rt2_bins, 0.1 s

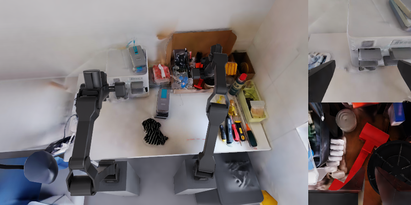R 524 -306 97, 31 2 -95, 3 -100 -1, 14. L 353 214 277, 77 -2 -64, -1 -100 2, 85. Camera -120 -2 940, 50 0 -87, -2 -100 -2

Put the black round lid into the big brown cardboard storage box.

0 128 128 128 128 128 128 210 128 128 128 128 128 128 1
